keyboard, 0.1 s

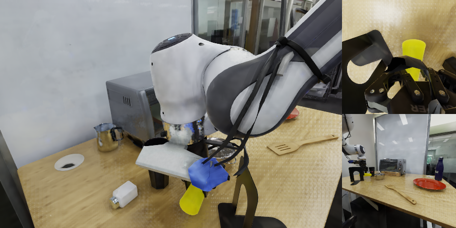R 53 355 346, 15 98 8, -87 9 49, 39. Camera 411, -1 41 91, 100 3 0

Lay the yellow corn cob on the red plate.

> a2 r14 s1 x39
